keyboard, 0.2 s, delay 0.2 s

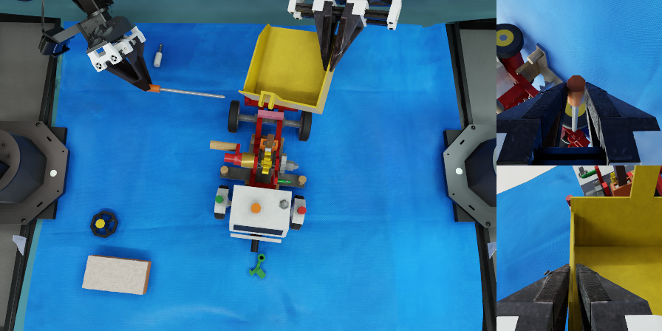R 127 454 264, -19 42 -89, -89 30 34, 3. L -192 589 296, 42 64 -64, 3 70 71, 12. Camera 657, 1 97 23, 100 -1 0

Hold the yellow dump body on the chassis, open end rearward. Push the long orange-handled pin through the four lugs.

R> a3 f6 s4 k4 q3 j6 x3 L> x12
